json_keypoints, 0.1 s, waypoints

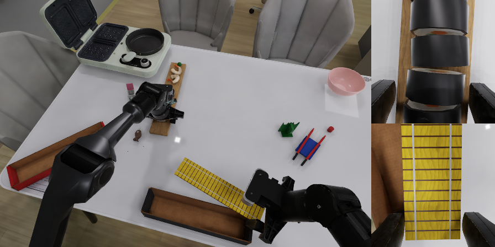R 274 -145 105, 12 31 -94, 95 -31 2, 54. L 546 184 19, 33 2 -94, 5 -100 0, 64. Camera 105 -3 695, 54 12 -83, 22 -97 0
{"right": {"points": [260.5, -182.3, 218.5, 239.1, -133.5, 104.7, 309.8, -156.3, 105.9]}, "left": {"points": [506.1, 182.0, 132.0, 547.5, 142.1, 18.6, 543.7, 225.9, 18.8]}}

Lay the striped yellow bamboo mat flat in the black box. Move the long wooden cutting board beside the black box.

{"right": {"points": [240.7, -139.3, 212.2, 225.4, -106.2, 96.7, 259.0, -108.2, 96.6]}, "left": {"points": [505.9, 182.0, 131.5, 547.1, 162.3, 18.4, 545.1, 205.4, 18.4]}}
